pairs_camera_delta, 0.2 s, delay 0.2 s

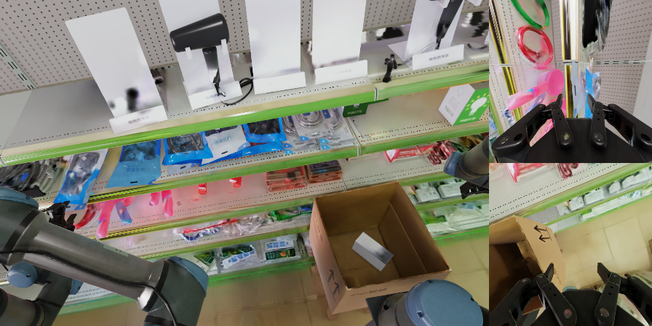R 868 133 1106, 12 54 83, 97 10 -21, 87. L -652 173 1102, -8 -47 88, -13 -87 -48, 55. Camera 914, -10 -61 -79

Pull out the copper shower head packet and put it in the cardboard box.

R: position x=+0 y=+0 z=+0 rotation rx=+0.0 ry=+0.0 rz=+0.1 grip=+1 | L: position x=-10 y=-13 z=+5 rotation rx=+19.6 ry=-3.5 rz=-1.1 grip=-13
